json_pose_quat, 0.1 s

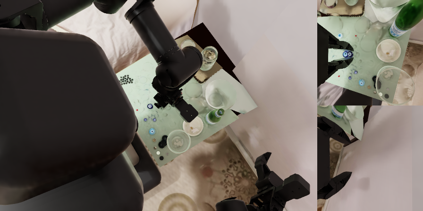R 469 -337 159, 78 22 -59, 27 -96 0, 94. L 264 54 31, 0 0 -100, -98 -21 0, 23. Camera 137 -102 986, 10 17 -98, 85 -52 0
{"right": {"position": [0.469, -0.337, 0.159], "rotation": [0.063, -0.882, -0.121, -0.450], "gripper": 0.094}, "left": {"position": [0.264, 0.054, 0.031], "rotation": [0.001, -0.778, 0.628, 0.003], "gripper": 0.023}}

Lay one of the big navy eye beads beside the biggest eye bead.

{"left": {"position": [0.262, 0.053, 0.027], "rotation": [0.004, -0.770, 0.638, -0.001], "gripper": 0.012}}
